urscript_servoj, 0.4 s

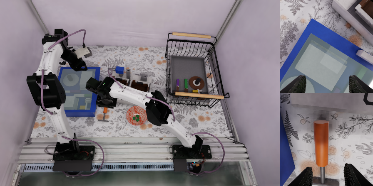R joints 63 143 134 -71 2 68, 249 154 72, 10 13 -99, -9 -99 -14, 32. L joints 6 118 114 -73 22 61, 443 286 182, 23 -35 -91, -84 -54 -1, 47. Camera -165 8 937, 50 -4 -87, -2 -100 4
servoj([1.0986, 2.4968, 2.3304, -1.2352, 0.0379, 1.1805]) # right
rq_move(168) # right
servoj([0.1047, 2.0626, 1.9847, -1.2811, 0.3830, 1.0710]) # left
rq_move(128) # left

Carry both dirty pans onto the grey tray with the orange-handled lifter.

servoj([1.0732, 2.5215, 2.3439, -1.1855, 0.0105, 1.1607]) # right
rq_move(169) # right
rq_move(130) # left
